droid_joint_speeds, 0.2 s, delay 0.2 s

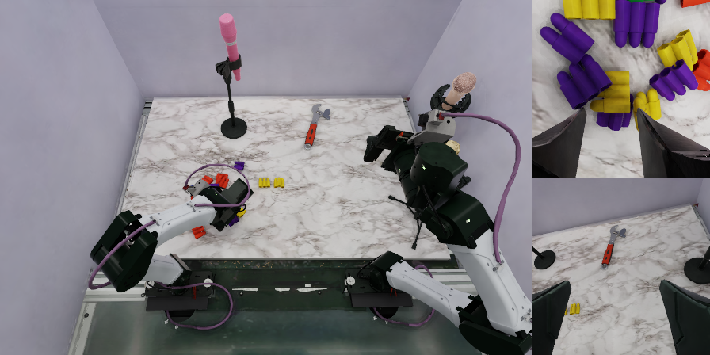R joints 33 45 73 -38 35 17, 242 -251 403, 99 -4 -15, -7 -98 -18, 87. L joints -44 78 41 -42 -28 -91, 212 175 43, 46 24 -86, 72 -66 20, 47. Camera -174 46 947, 51 -1 -86, -1 -100 0

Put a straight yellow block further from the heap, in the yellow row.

[0.00, 0.00, 0.00, 0.00, 0.00, 0.00, 0.00, 0.00, 0.00, 0.00, 0.00, 0.00, 0.00, 0.47]
